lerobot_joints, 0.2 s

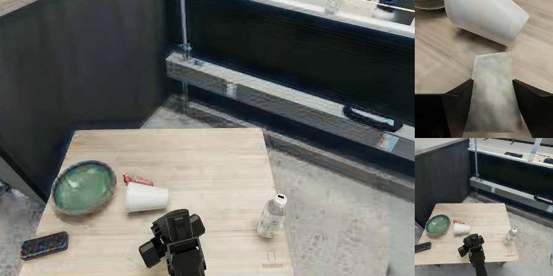R joints 11 100 50 2 -12 -14, 410 120 34, 59 34 -73, 50 -87 0, 46. Camera 99 37 841, 65 -6 -76, -7 -100 3
{"j1.pos": 11.3, "j2.pos": 100.5, "j3.pos": 49.7, "j4.pos": 2.2, "j5.pos": -12.3, "j6.pos": -13.8, "grip.pos": 54}

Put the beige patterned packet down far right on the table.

{"j1.pos": 11.3, "j2.pos": 98.4, "j3.pos": 51.3, "j4.pos": -1.5, "j5.pos": -12.3, "j6.pos": -13.8, "grip.pos": 2}
